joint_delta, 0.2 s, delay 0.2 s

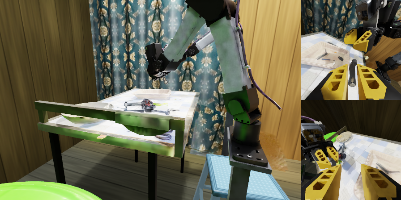R joints 15 93 57 7 -39 0, 401 -95 188, 49 79 -37, 74 -60 -31, 38. L joints -27 109 59 35 52 -16, 371 -22 171, 18 -97 -16, -86 -23 45, 15. Camera 77 784 227, 40 -89 -24, -91 -41 0

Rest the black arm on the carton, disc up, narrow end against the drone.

R494368609026782499501 L477517632142314331485
